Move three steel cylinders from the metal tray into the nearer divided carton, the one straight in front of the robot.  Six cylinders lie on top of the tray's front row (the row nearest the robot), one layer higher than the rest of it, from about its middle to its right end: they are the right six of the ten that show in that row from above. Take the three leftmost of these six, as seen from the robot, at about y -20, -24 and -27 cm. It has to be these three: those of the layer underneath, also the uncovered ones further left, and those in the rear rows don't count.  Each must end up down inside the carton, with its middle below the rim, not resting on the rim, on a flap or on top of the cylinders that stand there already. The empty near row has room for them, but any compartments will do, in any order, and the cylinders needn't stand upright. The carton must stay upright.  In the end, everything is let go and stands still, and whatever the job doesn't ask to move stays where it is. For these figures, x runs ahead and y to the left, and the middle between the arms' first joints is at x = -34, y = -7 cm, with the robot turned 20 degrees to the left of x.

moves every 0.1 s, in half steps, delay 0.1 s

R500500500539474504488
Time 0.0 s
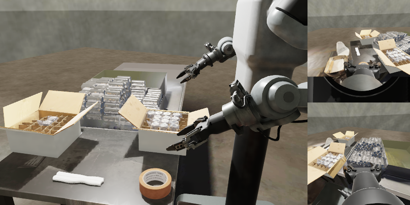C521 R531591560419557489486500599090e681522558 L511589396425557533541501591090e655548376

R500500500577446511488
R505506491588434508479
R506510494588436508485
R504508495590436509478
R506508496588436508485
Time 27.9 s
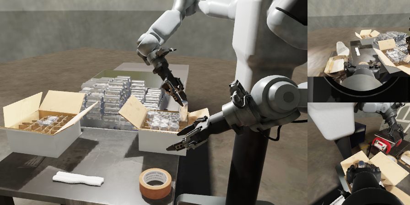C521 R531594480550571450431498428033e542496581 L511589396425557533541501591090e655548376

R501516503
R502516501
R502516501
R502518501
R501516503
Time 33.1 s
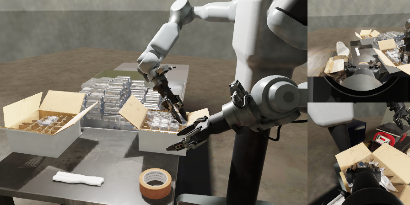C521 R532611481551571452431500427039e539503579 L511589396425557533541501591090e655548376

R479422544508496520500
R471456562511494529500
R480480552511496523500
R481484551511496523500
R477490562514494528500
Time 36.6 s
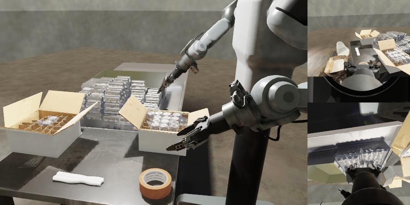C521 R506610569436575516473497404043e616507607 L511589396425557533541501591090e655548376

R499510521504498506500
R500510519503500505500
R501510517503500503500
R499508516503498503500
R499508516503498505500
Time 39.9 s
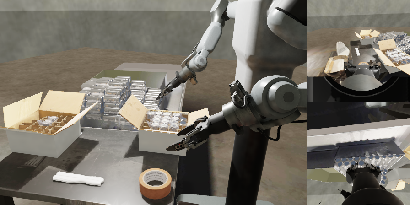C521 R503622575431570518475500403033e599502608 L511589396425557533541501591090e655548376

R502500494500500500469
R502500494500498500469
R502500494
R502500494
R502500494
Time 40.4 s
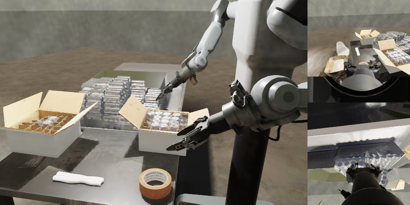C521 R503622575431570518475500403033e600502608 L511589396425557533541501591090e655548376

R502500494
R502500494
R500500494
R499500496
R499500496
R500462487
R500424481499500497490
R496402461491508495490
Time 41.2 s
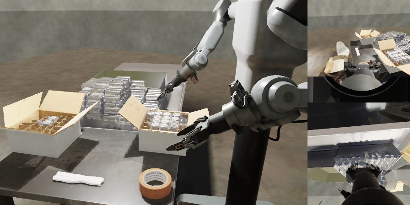C521 R506618571435574516478501402033e604503608 L511589396425557533541501591090e655548376

R487396451485516493490
R488418435485512489490
R488442435485510487490
R491460444489506488490
R491462444490506486490
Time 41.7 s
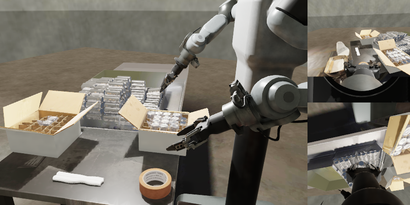C521 R509604556448585511466492406033e606502608 L511589396425557533541501591090e655548376

R497464440489508484490
R491462444492506487490
R493464445490506486490
R497466440489508484490
R492468447490508486490
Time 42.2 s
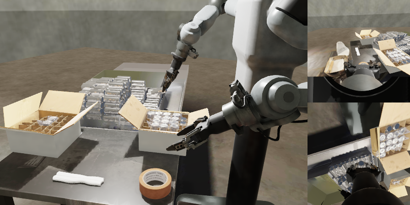C521 R513598540466594503457487411033e590493606 L511589396425557533541501591090e655548376

R492470447490508486490
R496472442489510484490
R495474446490508486490
R497480446489508484490
R501482439487510481490
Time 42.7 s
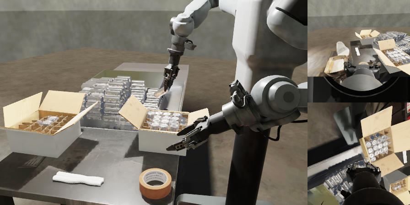C521 R515593525482598493448485416033e576486601 L511589396425557533541501591090e655548376

R497484446491508484490
R499486445489508484490
R504490438486510478490
R502492444489508484490
R499494441489508484490
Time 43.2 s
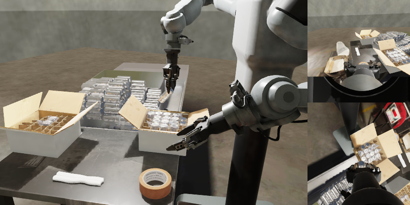C521 R518591509498598482439485422033e565483596 L511589396425557533541501591090e655548376

R506494432485510480490
R503496442487508483490
R505500442487508481490
R505502434486510478490
R503502440487508483490
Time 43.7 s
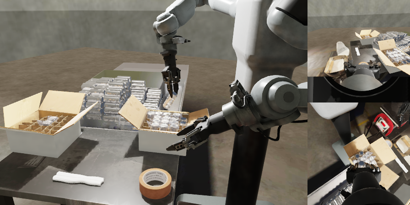C521 R522591493514594469430488430033e555485590 L511589396425557533541501591090e655548376

R506502439487508483490
R510502432486510478490
R508502439487508481490
R506504439487508481490
R506504437485510480490
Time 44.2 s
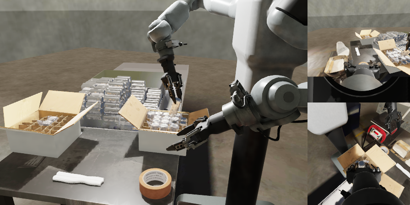C521 R524592479527586457423492437033e547490585 L511589396425557533541501591090e655548376

R508504439487508483490
R505502466493504489490
R502498469492504491490
R500496468492504491490
R502498469492504491490
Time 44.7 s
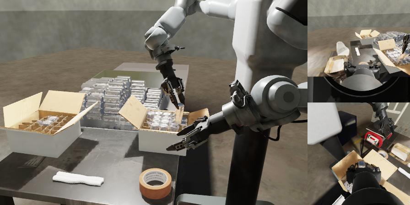C521 R526593468534579449419496441033e542496581 L511589396425557533541501591090e655548376

R503498473494504492490
R501498477496502492490
R500496481496502494490
R499496483495502496490
R499496483495502496490
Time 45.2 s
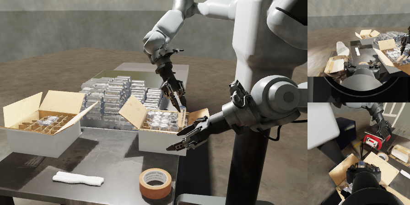C521 R528594464537575445418498443033e540498579 L511589396425557533541501591090e655548376

R497496482496502494490
R499494485
R499496491
R497494495
R497494495
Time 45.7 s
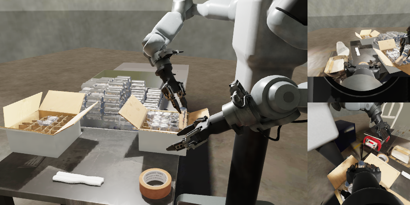C521 R528594462538573444418499443033e539500578 L511589396425557533541501591090e655548376

R497494497
R497494497
R497494497
R497494497
R497494497
R497496497
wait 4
R500504500
R499510497
R499514497
R499516497
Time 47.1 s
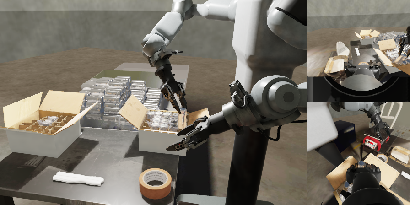C521 R527594461538573443417499444033e538501578 L511589396425557533541501591090e655548376

R500516500
R501516503
R501516503
R499516502
R500516500
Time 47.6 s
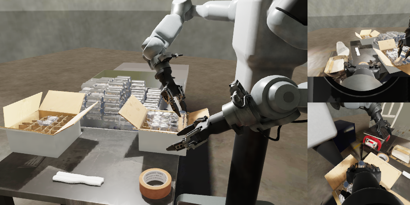C521 R527598461538573443417499444033e538502577 L511589396425557533541501591090e655548376

R500516500
R502516501
R499516502
R499516502
R500516500
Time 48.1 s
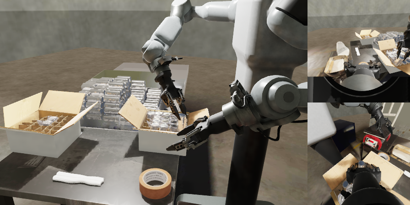C521 R527601461538573443417499444033e537504577 L511589396425557533541501591090e655548376

R502516501
R502516501
R499516502
R499516502
R501516503
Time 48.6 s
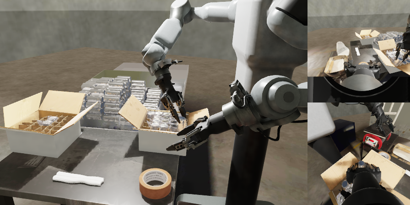C521 R527604461538573443417499444033e537506576 L511589396425557533541501591090e655548376

R502516501
R502516501
R500516500
R500516500
R500516500
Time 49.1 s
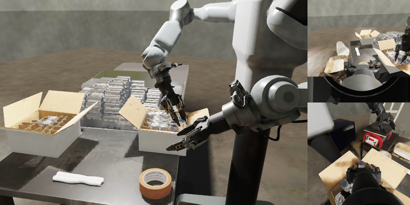C521 R527608461538573443417499444033e536507575 L511589396425557533541501591090e655548376

R501516503
R501516503
R502516501
R502516501
R502516501
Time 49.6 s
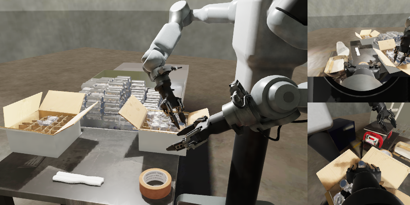C521 R527611461538573443417499444033e536509574 L511589396425557533541501591090e655548376

R499516502
R500510500
R502504501
hold
hold
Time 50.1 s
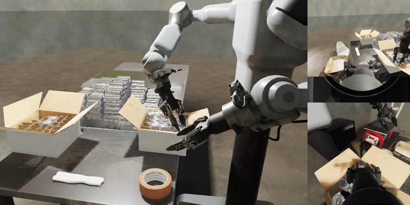C521 R527612461538573443417499444033e535510574 L511589396425557533541501591090e655548376

R501502503500500500514
R501502503500500500506
R499502502500500500505
hold
hold
hold
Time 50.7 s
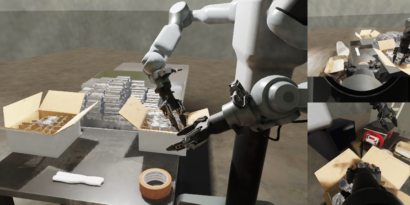C521 R527612461538573443417499444039e536508575 L511589396425557533541501591090e655548376

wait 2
R501476503
R499448504
R485424518
R471418535
R460418550
R456418557
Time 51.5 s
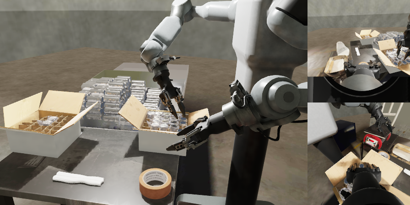C521 R525596467539573444418500443039e539502579 L511589396425557533541501591090e655548376

R467450535
R481482513
hold
hold
hold
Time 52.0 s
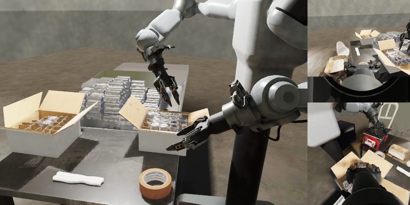C521 R520590471538573443417499444039e542498582 L511589396425557533541501591090e655548376

hold
hold
hold
hold
hold
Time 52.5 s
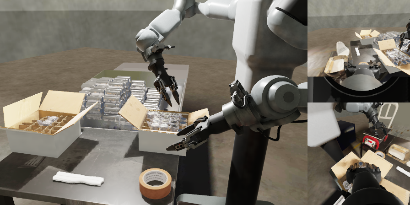C521 R520590471538573443417499444039e542498582 L511589396425557533541501591090e655548376

hold
hold
hold
hold
hold
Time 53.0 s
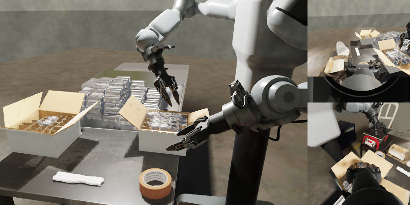C521 R520590471538573443417499444039e542498582 L511589396425557533541501591090e655548376

done
